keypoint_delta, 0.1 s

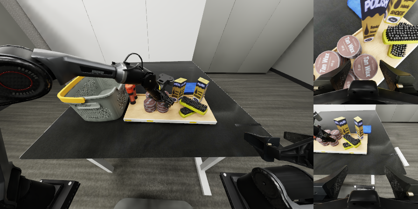R 308 237 124, -1 63 78, 100 -1 2, 106. L 37 340 390, 36 85 39, 73 0 -69, 83. Camera 439, -1 68 73, 100 1 0

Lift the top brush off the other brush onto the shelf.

R499493507497509492497504500 L500489500502502495495502501
